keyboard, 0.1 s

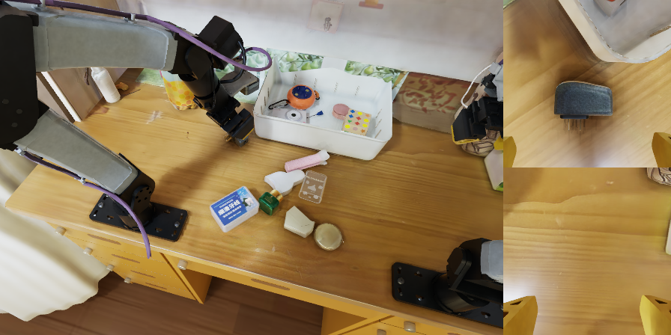R 442 409 356, 3 98 21, 99 0 -17, 64. L -44 476 474, 29 92 26, 67 -1 -74, 88. Camera 560, 1 82 58, 100 -1 0

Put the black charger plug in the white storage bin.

L> d3 f9 w2 x1
